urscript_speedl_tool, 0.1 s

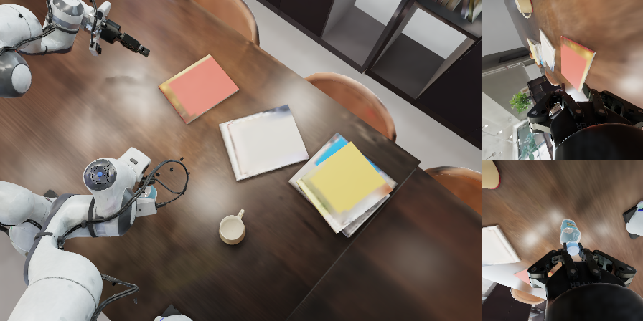R -325 1009 250, -6 98 18, -98 -3 -17, 30. L -360 1056 774, 83 46 -31, -30 85 43, 48. Camera 1198, 0 95 31, 100 0 0

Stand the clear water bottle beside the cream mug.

speedl(in_tool([0.098, -0.161, -0.175, 0.01, 0.01, -0.02]), a=5) # right
rq_move(255) # right
speedl(in_tool([0.000, 0.000, 0.000, 0.00, 0.00, 0.00]), a=5) # left
rq_move(119) # left
